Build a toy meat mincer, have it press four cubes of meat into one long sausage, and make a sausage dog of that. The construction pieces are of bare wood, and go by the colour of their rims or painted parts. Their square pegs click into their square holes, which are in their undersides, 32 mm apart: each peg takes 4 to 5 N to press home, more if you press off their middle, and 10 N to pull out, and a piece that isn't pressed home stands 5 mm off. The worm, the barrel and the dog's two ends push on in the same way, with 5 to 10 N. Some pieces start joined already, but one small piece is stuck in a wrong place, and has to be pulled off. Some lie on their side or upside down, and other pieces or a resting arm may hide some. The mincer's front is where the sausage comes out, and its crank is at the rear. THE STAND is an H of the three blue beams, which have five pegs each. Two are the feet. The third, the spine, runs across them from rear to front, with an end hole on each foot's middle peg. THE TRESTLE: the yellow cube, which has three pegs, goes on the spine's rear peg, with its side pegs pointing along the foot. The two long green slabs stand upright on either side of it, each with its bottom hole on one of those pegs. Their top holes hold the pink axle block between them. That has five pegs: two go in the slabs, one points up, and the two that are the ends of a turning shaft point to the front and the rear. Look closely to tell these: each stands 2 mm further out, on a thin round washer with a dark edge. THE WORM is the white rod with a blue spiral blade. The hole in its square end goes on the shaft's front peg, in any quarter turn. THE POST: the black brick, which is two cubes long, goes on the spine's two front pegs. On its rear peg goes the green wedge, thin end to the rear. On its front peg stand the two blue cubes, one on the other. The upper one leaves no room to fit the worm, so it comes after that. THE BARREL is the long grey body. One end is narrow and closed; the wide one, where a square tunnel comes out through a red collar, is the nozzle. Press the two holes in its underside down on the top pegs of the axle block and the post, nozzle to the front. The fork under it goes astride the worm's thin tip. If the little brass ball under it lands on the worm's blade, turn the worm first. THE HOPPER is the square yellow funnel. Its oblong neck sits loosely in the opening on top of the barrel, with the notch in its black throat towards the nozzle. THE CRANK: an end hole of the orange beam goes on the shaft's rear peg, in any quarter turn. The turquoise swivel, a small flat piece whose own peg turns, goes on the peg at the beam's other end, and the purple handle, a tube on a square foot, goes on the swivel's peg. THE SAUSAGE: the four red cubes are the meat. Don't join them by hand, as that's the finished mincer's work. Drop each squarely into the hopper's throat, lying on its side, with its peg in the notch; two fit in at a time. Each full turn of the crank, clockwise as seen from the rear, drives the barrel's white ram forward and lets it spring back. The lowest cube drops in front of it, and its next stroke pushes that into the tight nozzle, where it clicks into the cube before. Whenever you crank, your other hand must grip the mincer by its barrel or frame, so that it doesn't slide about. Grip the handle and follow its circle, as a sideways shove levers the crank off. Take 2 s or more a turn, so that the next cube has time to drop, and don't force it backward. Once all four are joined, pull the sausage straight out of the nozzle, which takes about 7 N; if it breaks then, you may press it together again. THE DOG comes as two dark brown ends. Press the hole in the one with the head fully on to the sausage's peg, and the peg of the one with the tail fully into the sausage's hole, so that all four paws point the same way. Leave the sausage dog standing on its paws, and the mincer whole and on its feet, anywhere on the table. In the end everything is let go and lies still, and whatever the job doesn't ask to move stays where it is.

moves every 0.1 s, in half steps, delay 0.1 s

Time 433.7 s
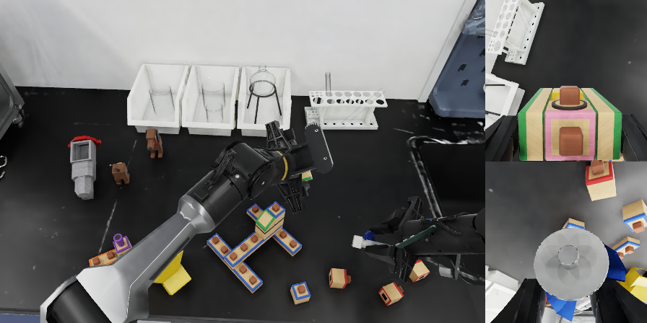C551 R563652328445576534461513409028 L530632353547567557523553419063

L550530448506528510490
L546532450504526510490
L542538448504526510490
L539538446502526510490
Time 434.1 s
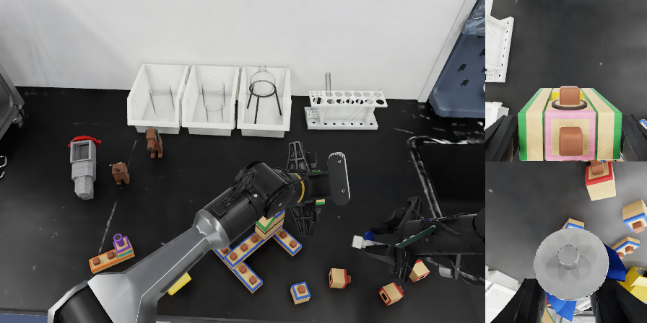C551 R563652328445576534461513409028 L537639345549571551505556417063

L536538448502524510490
L526522463502516504490
L521518469500512502490
L517518471500512502490
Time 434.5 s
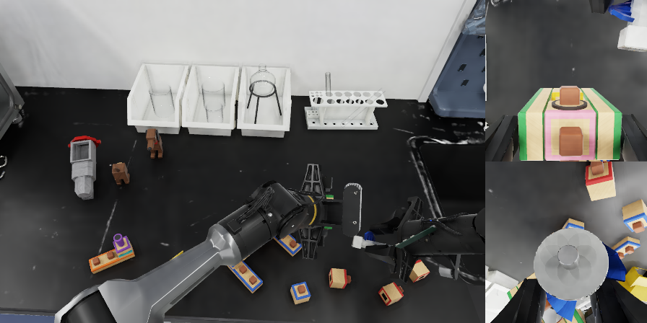C551 R563652328445576534461513409028 L541646338549574545491556418063

L515518473500512502490
L513518475500510502490
L513514477500508500490
L511510481500506498490
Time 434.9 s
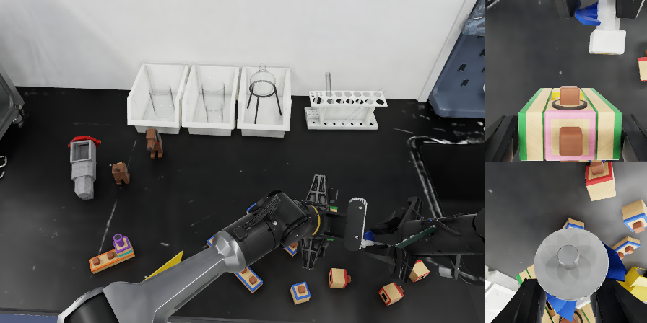C551 R563652328445576534461513409028 L542650334549576542483556419063

L509504486
L507504488498504498490
L509504486
L507506484498504498490
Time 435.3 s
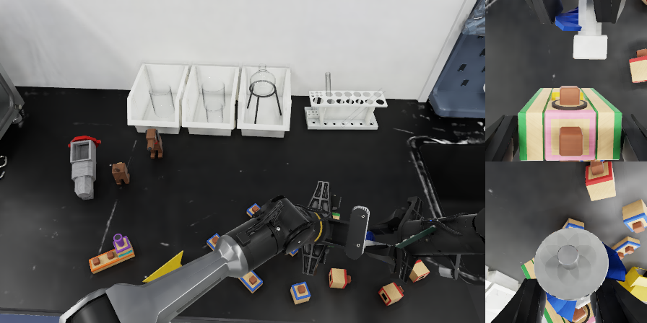C551 R563652328445576534461512409028 L543652333549577541480556419063

L507504484
L505502488
L504496492
L504494496
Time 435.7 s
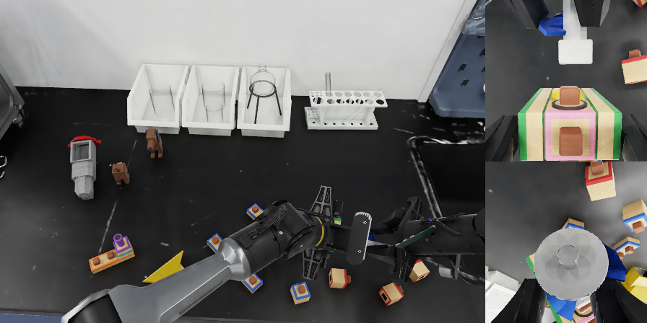C551 R563652328445576534461512409028 L544653331548578540478555419063

L504494496
L504492496
L504492496
L504492496
L504492496
L504492496
L502494496
L502494496
L502494496
L502492496
L502492496
R498498502 L502492496
R494494502502500500490 L502492496
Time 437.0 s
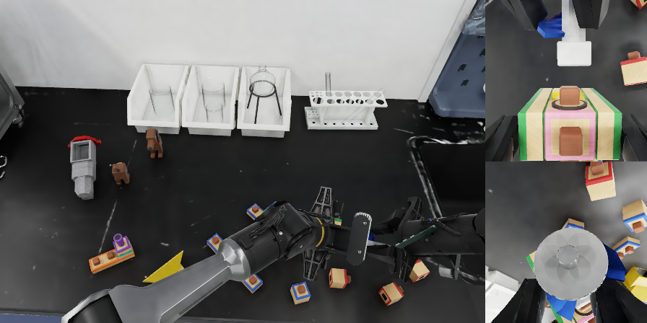C551 R563652328445576534461512409028 L544654331549578539478555419063

R488492505504498502490 L500492498
R486490507506498502490 L500492498
R488490507506498502490 L500492498
R488494507506498500490 L500490500
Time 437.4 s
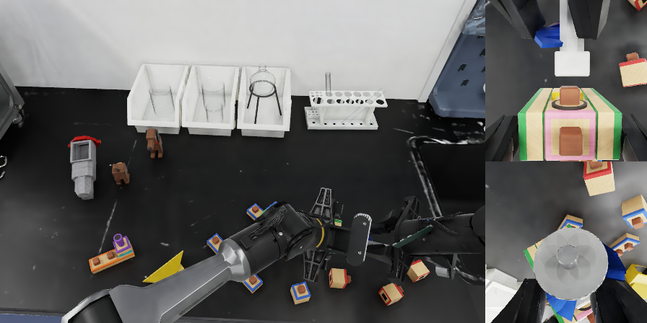C551 R561652328444575534461512409028 L544654331549578539479554419063

R486496507 L500490500
R488496507 L500490500
R492496504 L500490498
R496496504 L500490500
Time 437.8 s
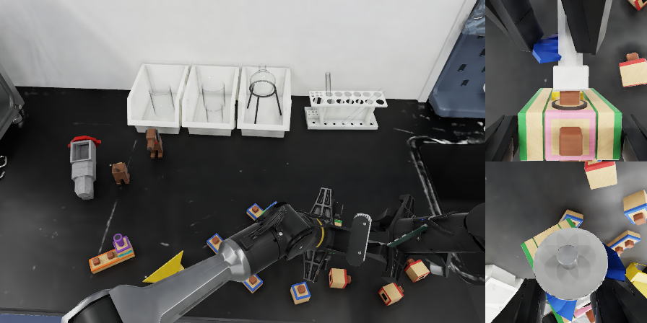C551 R559652328443575535462514408028 L544654331549578539479554419063

R498496504 L500490500
R500496504 L500490498
R500496502 L500490500
R500496502 L500490500
R500496502 L500490500
R500496502 L500490498
R500496502 L500490500
R500498502 L500490500
R500496502 L500490498
L500490500
L500490500
L500490500
R496498504502498502490 L500490500
R492500504 L500490500
R484502507502498504490 L500490500
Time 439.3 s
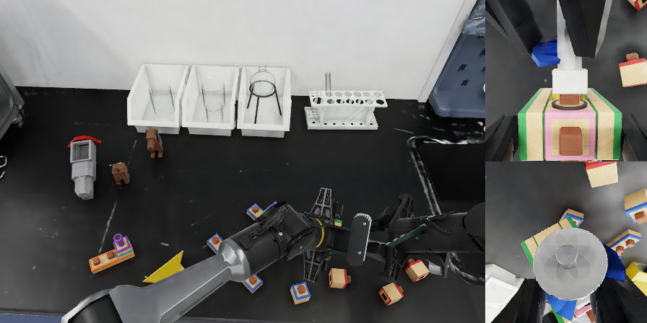C551 R558652329443574535462514409028 L544654331549578539479555419063

R478504509500496506490 L500490500
R475506511500496508490 L500492498
R471506511500494510490 L502492496
R469506512500494510490 L506490494
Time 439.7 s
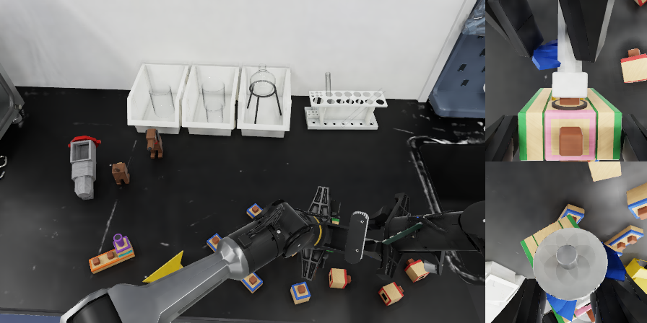C551 R556652330441573535462513408028 L542655332548578539479554418063

R464504510500494510490 L512488491
R462502510500494510490 L515486487
R462502508500494510490 L517486487502504496490
R460502508500494510490 L521484485502504496490
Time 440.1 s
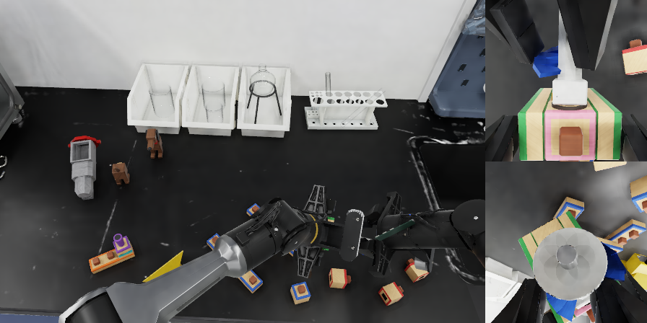C551 R553654332438571534463512408028 L540655333546579540479553418063

R458502508501492512490 L525482483504506494490
R456500508499492514490 L529480481504506492490
R454500508499492514490 L535478476504506490490
R452500508499494514490 L541476474503508488490
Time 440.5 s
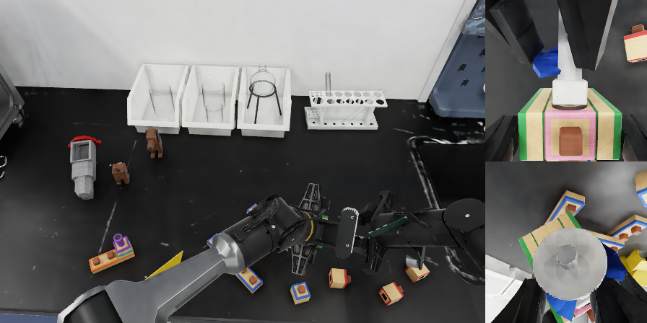C551 R550655334435569534464511408028 L537656335543581540478553418063

R450498506501492514490 L545474470503508486490
R448496506501492514490 L551472468503510486490
R444496505499492516490 L554470465503510484490
R442494505499492516490 L558468461503510482490
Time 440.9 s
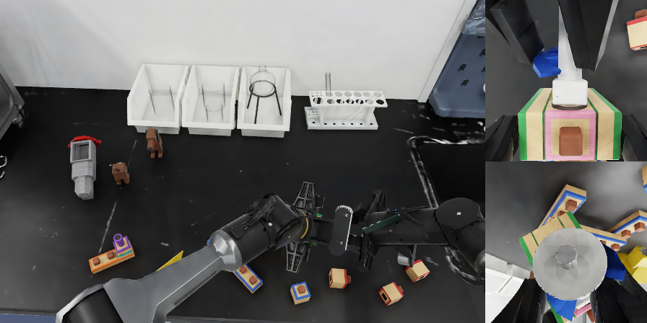C551 R548657336433566533464511407028 L535658337540582541478552417063

R440494505499490516490 L564466459503512482490
R438492503499490518490 L570462455503512480490
R438490501497490518490 L574460452503514478490
R444488499499492516490 L580458450505514478490
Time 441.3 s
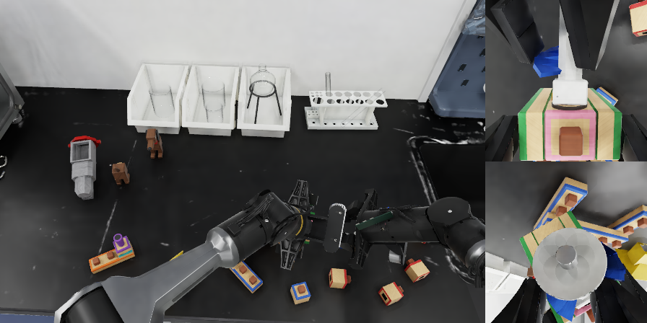C551 R545658337430564532465509407028 L532659338537583541478551417063

R448486496499492514490 L586458448505514476490
R459482490498492510490 L589456444505516474490
R469480485498494506490 L589456442503516474490
R481478481498494502490 L591456442503516474490
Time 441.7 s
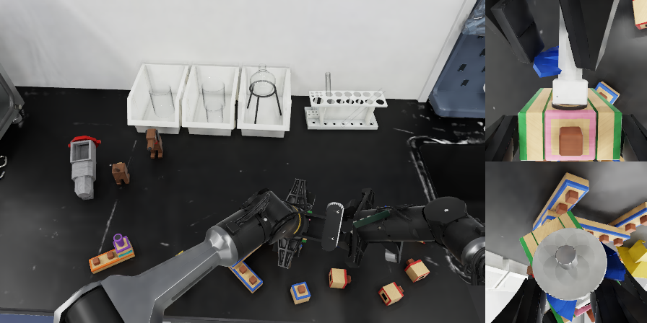C551 R544658338430563533465509407028 L531659339536584542478551417063

R491474476498496498490 L591456442503516474490
R501474476500496496490 L587456444505514474490
R507472476500498494490 L584458448505514476490
R511474475500500494490 L576460452503512478490
